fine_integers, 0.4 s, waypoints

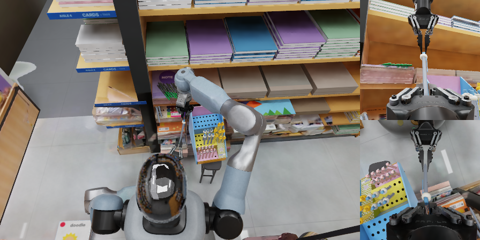R 533 -53 284, -4 -1 -100, 23 97 -2, 9. L 460 -35 192, 93 -24 28, -25 -97 0, 11. Camera -141 -49 1286, 55 2 -83, 4 -100 0
53296,-5295,28364,-3648,-30836,182,879,46028,-3515,19172,17615,-2204,23464,1132

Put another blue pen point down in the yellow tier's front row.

52944,-7750,28396,-864,-33658,-320,0,47695,-2597,18404,18501,-1774,23060,3233
